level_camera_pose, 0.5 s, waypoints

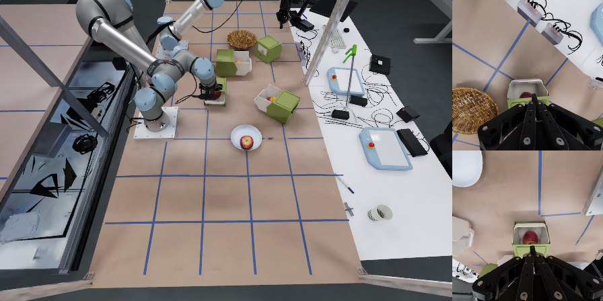R -78 803 845, 4 87 50, -100 0 8, 0. L 407 807 1502, 0 99 -17, 59 -14 -80, 0. Camera 1005, 0 87 49, 100 0 0
R480701461504587550400500508000 L602702625500599483559486420000

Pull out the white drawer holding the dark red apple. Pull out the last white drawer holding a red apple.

R481720470504586550400500508000 L599721622486596474557486419000
